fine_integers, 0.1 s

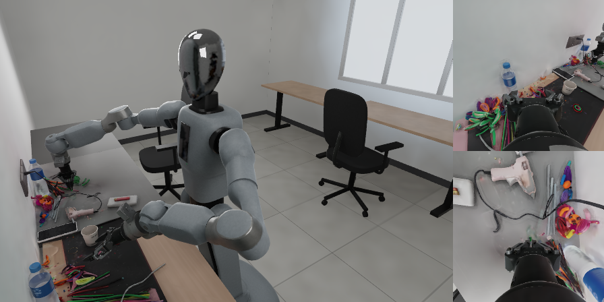R 464 -680 50, -4 -12 -99, 96 -28 -1, 5. L 495 24 174, 67 -53 -53, -62 -78 0, 90. Camera 549 940 927, -52 -74 -42, -82 57 0
46422,-67998,4962,24498,18373,-1661,544,49461,2385,17408,23608,-8196,13097,9003

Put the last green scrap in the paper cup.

46272,-68290,5082,24531,18292,-1677,0,49468,2365,17415,23611,-8203,13097,9002
